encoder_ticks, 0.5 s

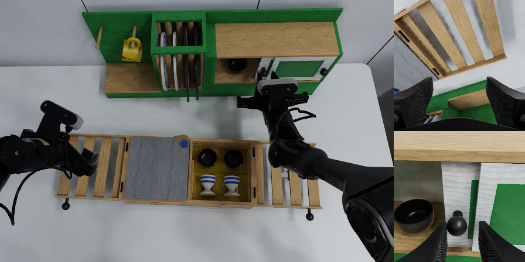R joints 21 117 -55 28 -47 -17, 512 -189 139, 97 2 -26, 2 -100 1, 28. L joints -4 89 -56 -15 42 37, 340 247 161, 32 -19 -93, 51 86 0, 70. Camera 137 -3 799, 35 -1 -94, -5 -100 0
2284,3375,1424,2368,1510,1855,28,1999,3060,1410,1873,2526,2464,70

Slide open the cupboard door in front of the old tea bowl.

2255,3356,1450,2327,1502,1881,28,1999,3060,1410,1873,2526,2464,70
